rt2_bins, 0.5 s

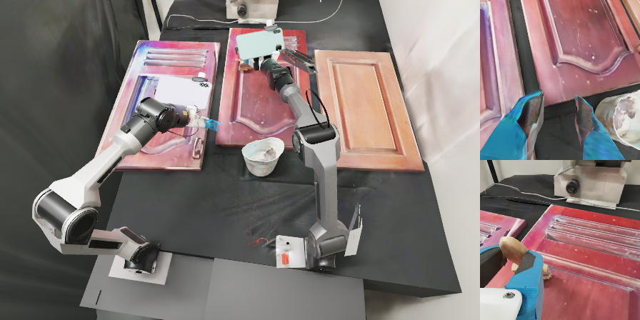R 703 -78 161, 89 21 -40, 23 -97 0, 25. L 375 53 169, 54 -34 -77, -31 -93 19, 29. Camera -160 -35 883, 48 0 -88, -1 -100 -1

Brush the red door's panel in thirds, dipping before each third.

0 144 126 127 129 121 128 255 128 128 128 128 128 128 198
